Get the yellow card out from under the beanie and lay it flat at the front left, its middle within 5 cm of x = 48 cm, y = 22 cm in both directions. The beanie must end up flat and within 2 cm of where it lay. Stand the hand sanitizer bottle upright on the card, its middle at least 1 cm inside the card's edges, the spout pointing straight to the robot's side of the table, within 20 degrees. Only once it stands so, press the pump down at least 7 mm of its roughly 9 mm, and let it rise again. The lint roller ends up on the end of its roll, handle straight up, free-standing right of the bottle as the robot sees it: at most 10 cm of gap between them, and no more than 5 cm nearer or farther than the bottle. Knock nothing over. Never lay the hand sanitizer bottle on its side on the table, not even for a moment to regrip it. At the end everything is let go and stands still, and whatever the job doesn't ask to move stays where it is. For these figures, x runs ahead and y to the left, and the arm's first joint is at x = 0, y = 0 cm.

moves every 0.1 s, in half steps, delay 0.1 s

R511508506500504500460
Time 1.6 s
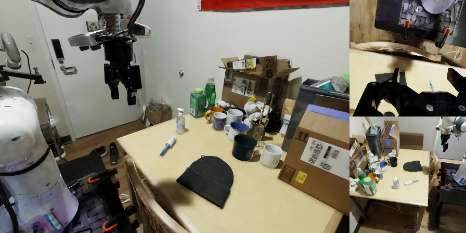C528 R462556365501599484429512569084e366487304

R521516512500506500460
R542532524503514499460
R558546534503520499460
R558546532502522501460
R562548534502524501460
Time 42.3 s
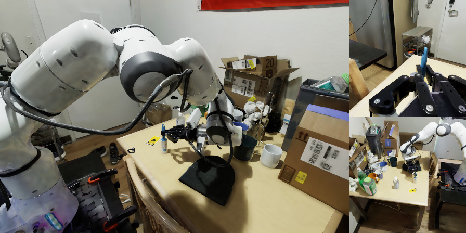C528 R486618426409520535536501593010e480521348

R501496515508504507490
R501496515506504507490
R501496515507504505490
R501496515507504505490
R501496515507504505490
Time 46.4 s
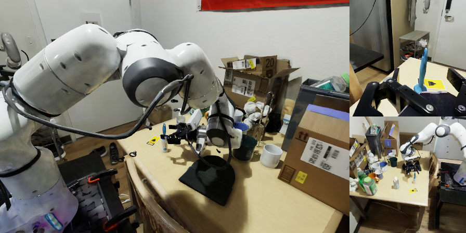C528 R486617428409516538538498592084e481522349

hold
R516472491491504495500
R533446486485510488500
R543428493473518480500
R542420501465524472500
R531430514461528467500
R517446523459530466500
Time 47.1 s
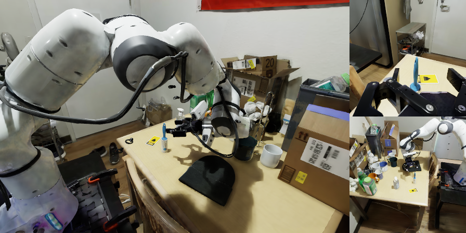C528 R495607428415531542546505589084e475511348

R509460529457530465500
R504470529457532465500
R505476532459532466500
R507478532459532468500
R509482533459534468500
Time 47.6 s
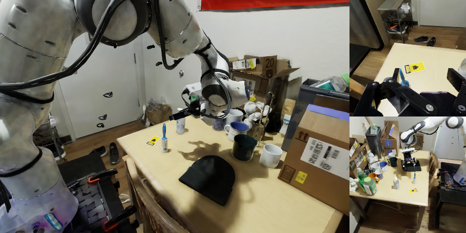C528 R500599436432558544562514577084e461494351

R510486536459534466500
R511492538459532466500
R513496539457530465500
R514502543457530465500
R516504549459530466500
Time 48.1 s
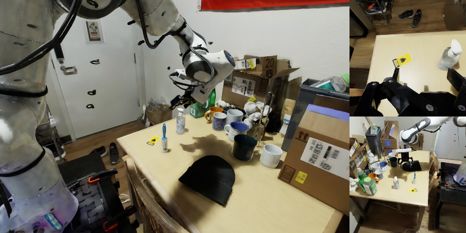C528 R503595448457582536579516558084e449486357

R518510556459530466500
R520512561461530467500
R526512569461530467500
R530510575464528465500
R533514578466528466500
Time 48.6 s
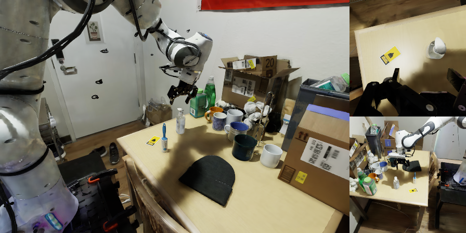C528 R505595458478596520590512542084e443486364

R535520579469526469500
R531524565477522476500
R529536549482516485500
R524544532486512491500
R522546521489508494500
